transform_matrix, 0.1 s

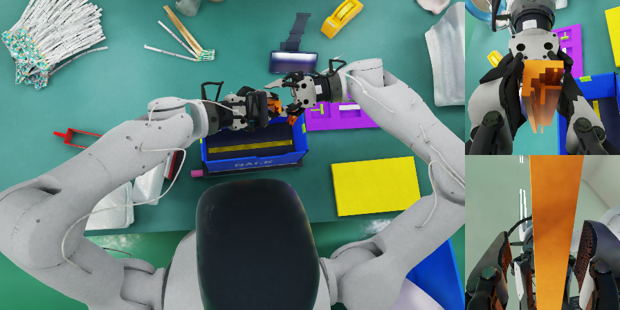R 424 -90 379, -11 99 -8, -90 -13 -41, 58. L 387 -90 453, 21 -92 -33, -91 -7 -40, 30. Camera 147 17 1279, 16 -1 -99, -6 -100 0
right matrix: 0.422 -0.901 -0.105 0.424 -0.030 -0.130 0.991 -0.090 -0.906 -0.415 -0.081 0.379; gripper: 0.058
left matrix: -0.348 -0.913 0.214 0.387 -0.388 -0.067 -0.919 -0.090 0.853 -0.403 -0.331 0.453; gripper: 0.030

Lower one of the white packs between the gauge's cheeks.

right matrix: 0.415 -0.903 -0.108 0.426 -0.036 -0.135 0.990 -0.104 -0.909 -0.408 -0.088 0.377
left matrix: -0.351 -0.910 0.219 0.390 -0.388 -0.072 -0.919 -0.089 0.852 -0.408 -0.328 0.455; gripper: 0.010
